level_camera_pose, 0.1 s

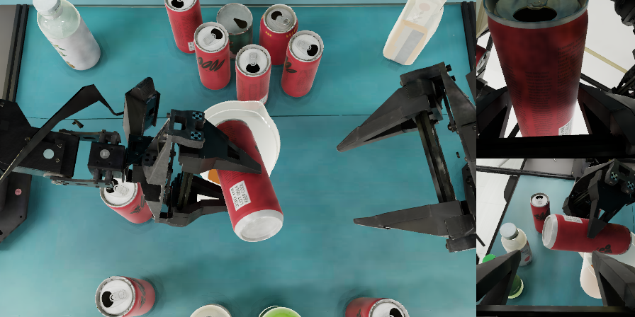R 104 417 100, -86 50 -14, -16 0 99, 64. L 3 536 129, 97 21 -7, 22 -87 45, 54. Camera 807, -1 96 28, 100 1 0
R526604275414550486484500599064 L501634282597521493522413545054

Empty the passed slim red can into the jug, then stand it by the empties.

R526604275414550486484500599065 L501634282598521493522407530043
